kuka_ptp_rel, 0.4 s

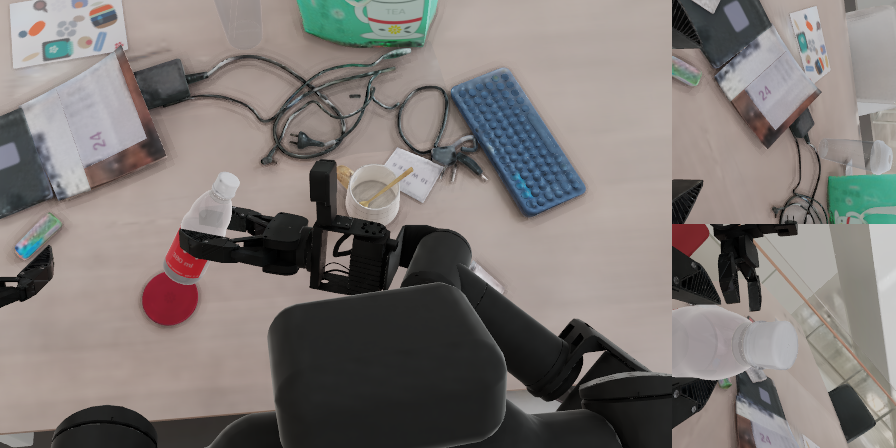R joints -12 -20 43 -114 -62 29 5, 358 198 197, 29 95 -10, 71 -29 -65, 61. L joints 21 23 45 -131 3 55 -64, 370 444 177, 76 -31 -57, -36 -93 3, 108. Camera 19 29 1079, 35 -3 -94, -8 -100 0

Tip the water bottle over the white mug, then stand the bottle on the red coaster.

R: PTP_REL {A1 -11.06, A2 3.74, A3 11.56, A4 0.89, A5 13.93, A6 7.53, A7 -4.26}
R: GRIP(20.1)
